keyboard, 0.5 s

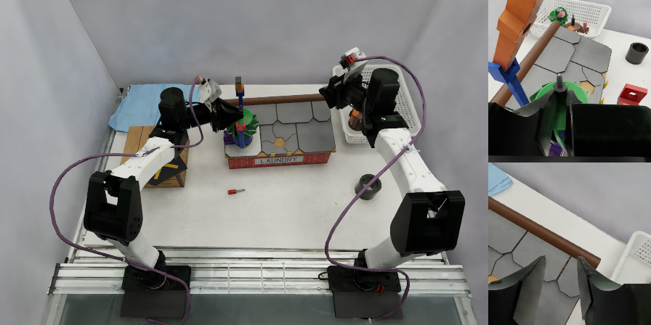R 221 652 635, -51 18 84, 84 -9 53, 37. L -43 684 574, 93 4 36, 36 0 -93, 15. Camera 958, -3 86 51, 100 4 0

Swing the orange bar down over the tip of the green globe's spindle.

R> a95 r55 s38 i15 q31 l5 x1 L> x15
